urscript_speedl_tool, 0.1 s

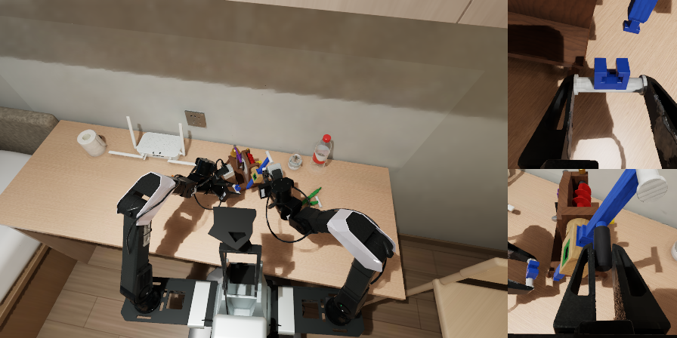R 57 785 498, -30 34 89, 95 -1 32, 12. L -60 913 509, 72 64 25, 45 -16 -88, 49. Camera 989, 1 83 56, 100 -2 0

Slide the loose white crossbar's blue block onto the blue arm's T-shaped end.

speedl(in_tool([0.000, 0.000, 0.000, 0.00, 0.00, 0.00]), a=5) # right
rq_move(255) # right
speedl(in_tool([0.032, 0.020, 0.030, -0.02, 0.18, 0.68]), a=5) # left
rq_move(239) # left
